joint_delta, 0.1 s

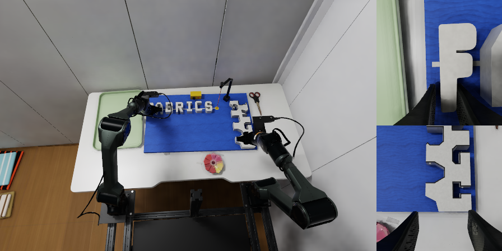R joints 8 57 -31 -10 41 15, 230 -297 177, 50 0 -86, 0 -100 0, 50. L joints -14 128 -85 10 31 -21, 480 197 30, 35 -1 -94, -2 -100 0, 18. Camera -169 14 1057, 47 -3 -88, -6 -100 0

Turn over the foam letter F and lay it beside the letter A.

R500500500500500500501 L499478492492528510505
